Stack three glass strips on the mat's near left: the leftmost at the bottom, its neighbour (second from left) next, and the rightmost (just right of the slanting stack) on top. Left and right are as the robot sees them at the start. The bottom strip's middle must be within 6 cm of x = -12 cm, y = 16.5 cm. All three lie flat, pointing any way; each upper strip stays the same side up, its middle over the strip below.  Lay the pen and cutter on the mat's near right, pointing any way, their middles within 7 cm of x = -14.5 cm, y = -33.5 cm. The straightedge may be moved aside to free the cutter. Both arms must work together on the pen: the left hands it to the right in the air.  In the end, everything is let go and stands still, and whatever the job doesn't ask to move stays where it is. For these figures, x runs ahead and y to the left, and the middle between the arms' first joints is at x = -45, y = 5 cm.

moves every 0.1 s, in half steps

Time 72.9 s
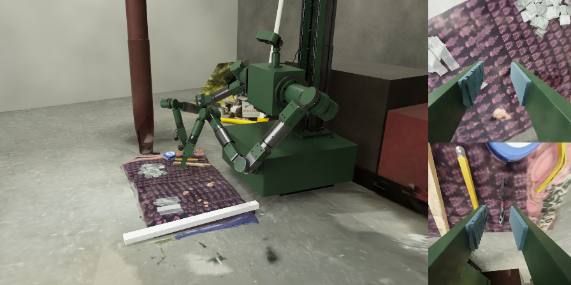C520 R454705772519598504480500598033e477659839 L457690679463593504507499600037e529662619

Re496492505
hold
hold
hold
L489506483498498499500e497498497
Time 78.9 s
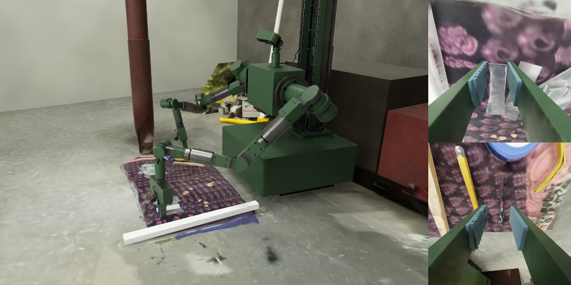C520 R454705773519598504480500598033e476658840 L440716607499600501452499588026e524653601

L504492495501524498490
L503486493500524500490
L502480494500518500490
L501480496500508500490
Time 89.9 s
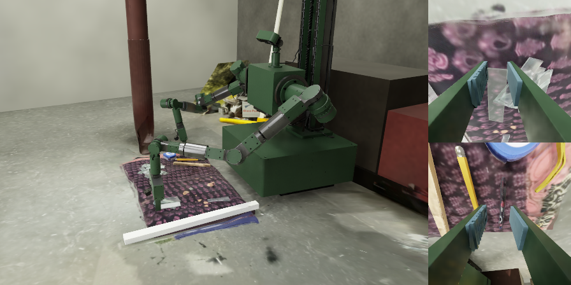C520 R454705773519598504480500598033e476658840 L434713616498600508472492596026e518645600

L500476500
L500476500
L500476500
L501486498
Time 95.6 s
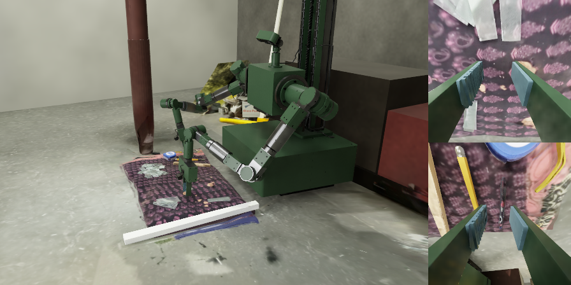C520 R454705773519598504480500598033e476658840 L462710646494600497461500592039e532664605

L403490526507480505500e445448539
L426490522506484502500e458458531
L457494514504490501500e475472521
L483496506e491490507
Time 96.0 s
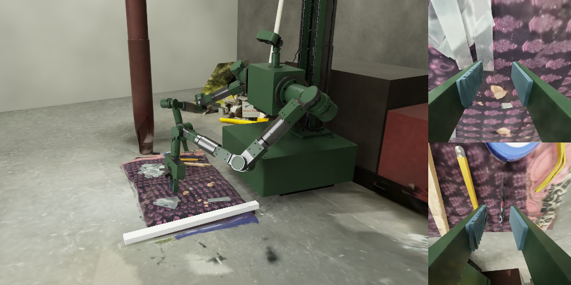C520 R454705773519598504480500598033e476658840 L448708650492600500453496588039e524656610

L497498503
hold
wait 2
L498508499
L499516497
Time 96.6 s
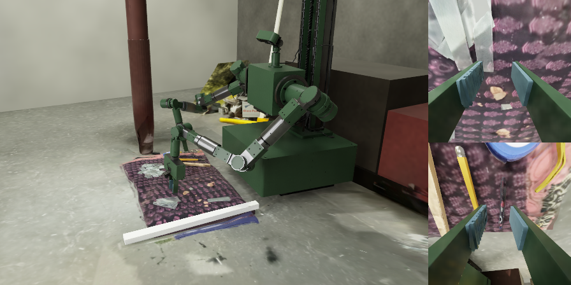C520 R454705773519598504480500598033e476658840 L448709650492600500452496588039e524656611

L499520497
L498522499
L498520499
L498518499
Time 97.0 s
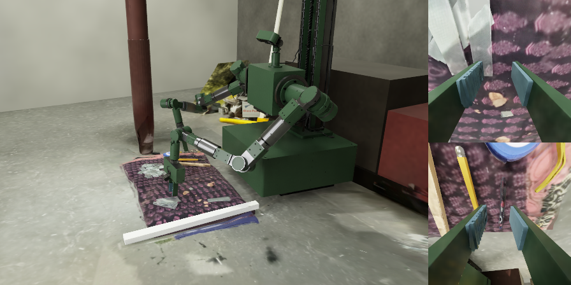C520 R454705773519598504480500598033e476658840 L448713650492600500452496587039e525657611

L500516500
L502514501
L495508509
L488504521
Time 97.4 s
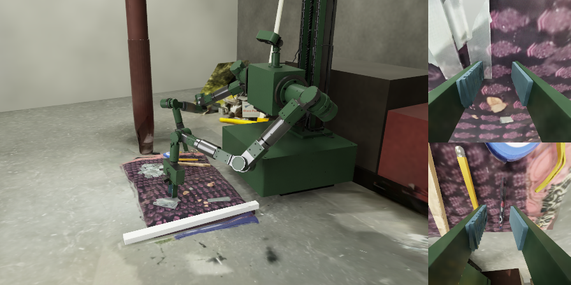C520 R454705773519598504480500598033e476658840 L447715651492600500452496587039e525657612

L492502516
L499500504
L501490498
L501482496
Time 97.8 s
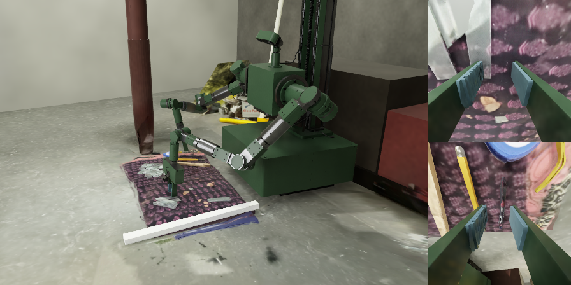C520 R454705773519598504480500598033e476658840 L446715653492600501452496588039e524656614

L503484491494502498500
L505490487493502497500
L504492489494500500500
L502496494
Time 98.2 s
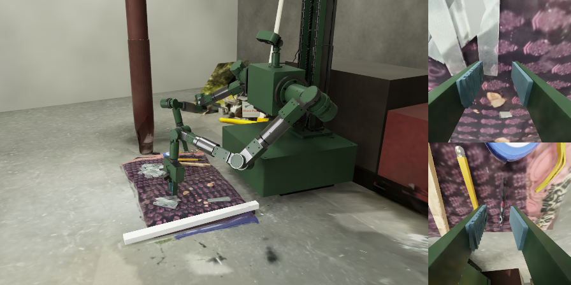C520 R454705773519598504480500598033e476658840 L447712651493600497453500588039e523655613

L502498494496500499500
L503496491494500498500
L503494491494500498500
L503496491494500498500
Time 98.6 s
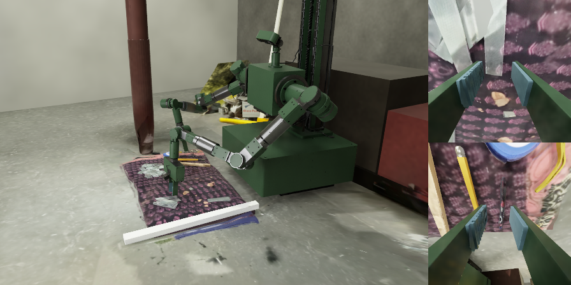C520 R454705773519598504480500598033e476658840 L448712649495600493453503588039e523655613

L502498494
hold
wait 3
L501508498500504500500
L500516496500508500500
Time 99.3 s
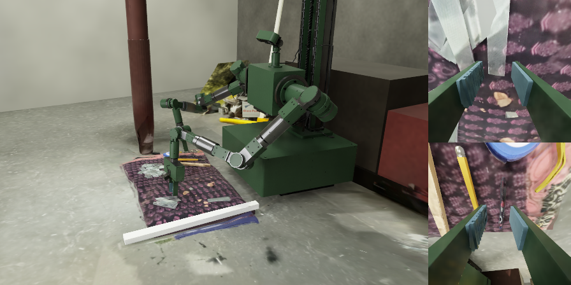C520 R454705773519598504480500598033e476658840 L448712648495600492454505589039e523655613

L499518497502508501500
L499516497502506501500
L501516498
L501514498
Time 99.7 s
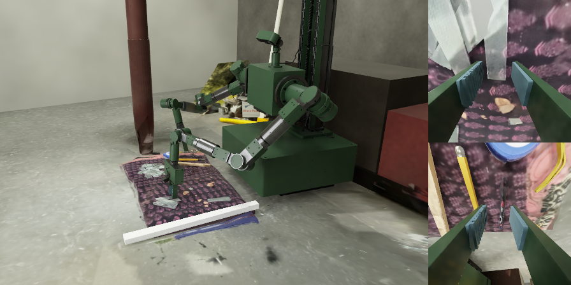C520 R454705773519598504480500598033e476658840 L448715648494600493457504590039e523655612

L500508500500500500473
L500502500500500500473e503506510
L500500500500500500485e503504510
L502502501500500500486
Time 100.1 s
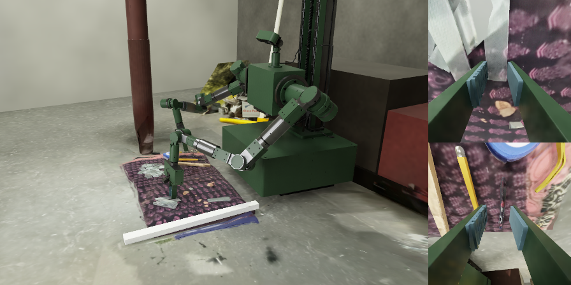C520 R454705773519598504480500598033e476658840 L447716647493599493457504590027e524656613

L502502501500500500486
L502490501
L500478500
L500476500
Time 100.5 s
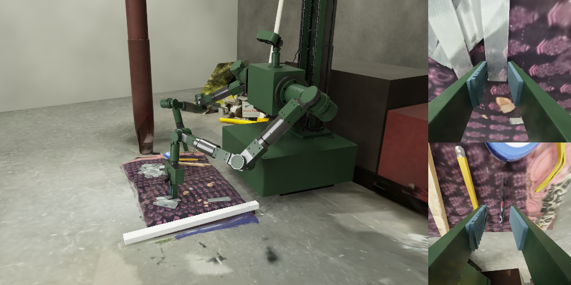C520 R454705773519598504480500598033e476658840 L448714648494600493458504590027e524656613

L500474500
L500474500
L498474499
L498484499
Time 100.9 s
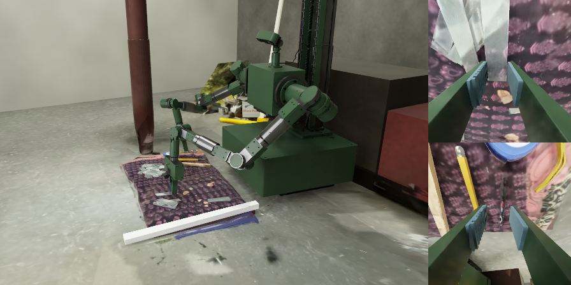C520 R454705773519598504480500598033e476658840 L448709647494600493458504590027e523655612

L500496500
hold
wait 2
L503500499e501500498
L512500496500502500490e507508486
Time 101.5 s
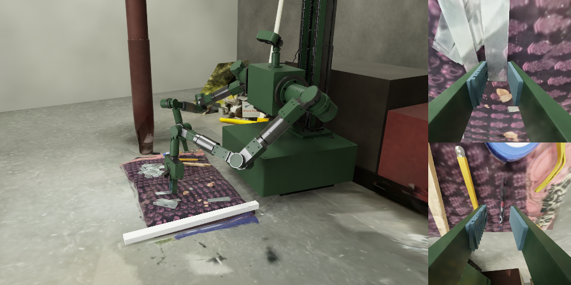C520 R454705773519598504480500598033e476658840 L448708648494600493458504591027e523655611

L526500493501504503490e515516471
L544502491503506503490e526526454
L562504487504508501490e534530444
L580506487504510500490e542532439
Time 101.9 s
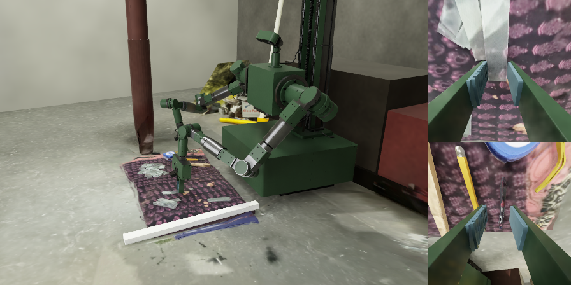C520 R454705773519598504480500598033e476658840 L456708647491600496461501592027e528659604

L596508489503512497490e548532433
L612508491503514497490e554530430
L625506491506516496490e559528428
L632504489505518493490e559524432
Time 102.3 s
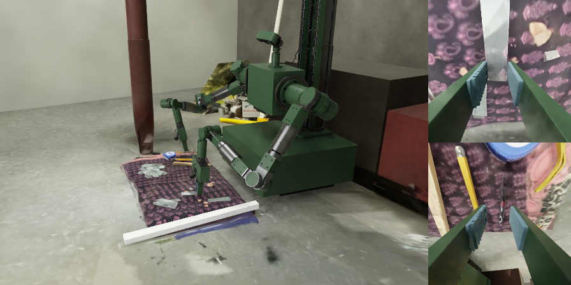C520 R454705773519598504480500598033e476658840 L483708645493600501473498596027e540666588

L630502489505518491490e555518439
L621500490505516491490e550514446
L605498488503512493490e545510455
L583496490503510493490e533506468
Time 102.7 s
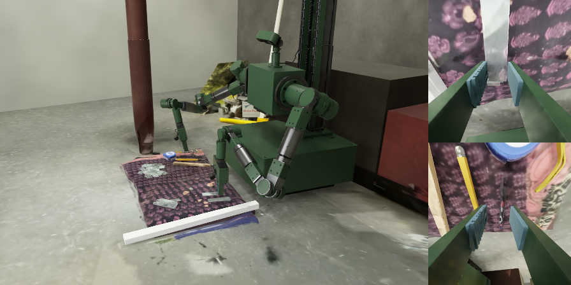C520 R454705773519598504480500598033e476658840 L506708643499600504483496598027e549669578

L550498493502506494490e520502480
L518500496e507500492
L504500500
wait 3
L502510501
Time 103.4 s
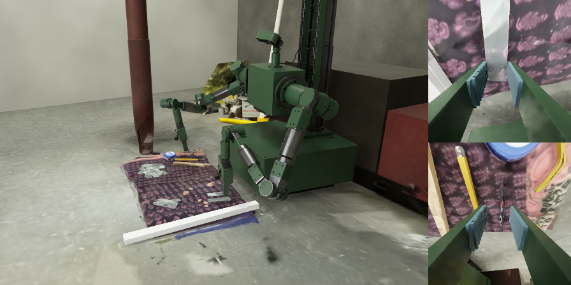C520 R454705773519598504480500598033e476658840 L510708642501600505484495599027e551669576

L504522501
L504526501e534538528
L504526500e542546537
L505522504
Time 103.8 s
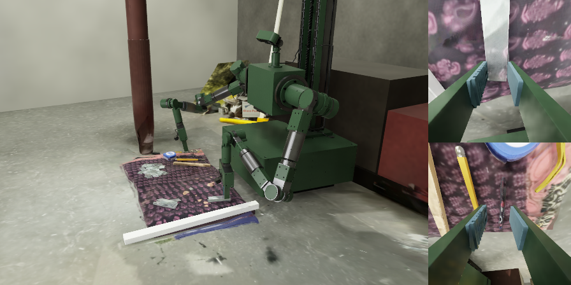C520 R454705773519598504480500598033e476658840 L511713642501600505485496599027e557675580

L501516503
L500508500500500500514e518520521
L500502500500500500514e516518521
L503500503500500500506
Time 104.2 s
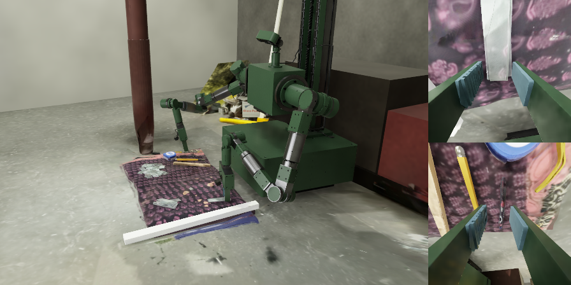C520 R454705773519598504480500598033e476658840 L511715642501600505484496599040e560678583

hold
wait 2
L500490500
L500478500
L500474500e501512526
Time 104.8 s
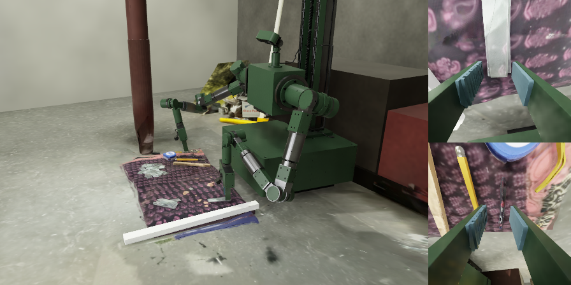C520 R454705773519598504480500598033e476658840 L511712642501600504485496599040e559678584

L500474500e501514530
L501474503
L499474502
L499474502
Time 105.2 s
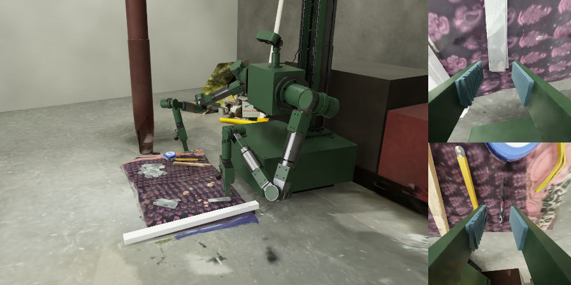C520 R454705773519598504480500598033e476658840 L512707642501600504485496599040e558679588

L500474500
L500474500
L500474500
L500484500
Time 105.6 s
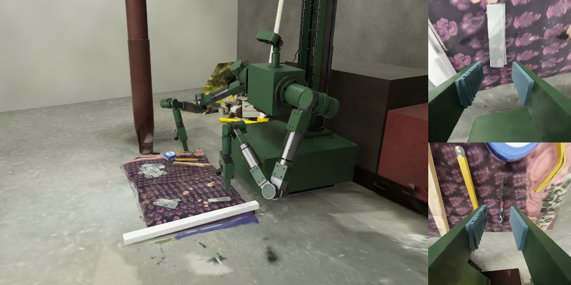C520 R454705773519598504480500598033e476658840 L512702642501600504485496599040e555678589

L500494500
hold
hold
hold
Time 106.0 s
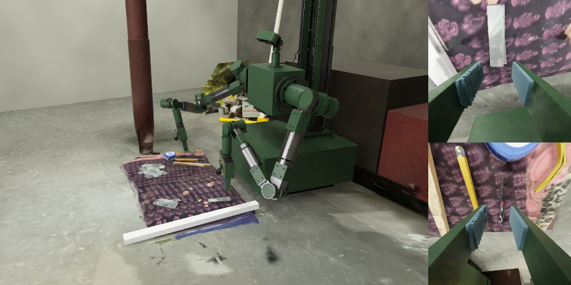C520 R454705773519598504480500598033e476658840 L512701642501600504485496599040e555677589

hold
hold
hold
hold
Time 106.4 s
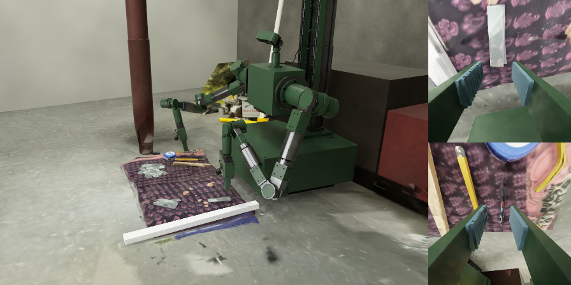C520 R454705773519598504480500598033e476658840 L512701642501600504485496599040e555677589

hold
hold
hold
hold
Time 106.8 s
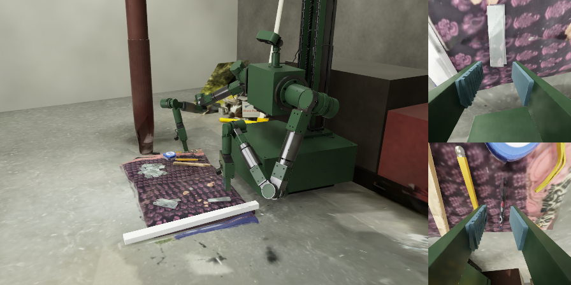C520 R454705773519598504480500598033e476658840 L512701642501600504485496599040e555677589

done
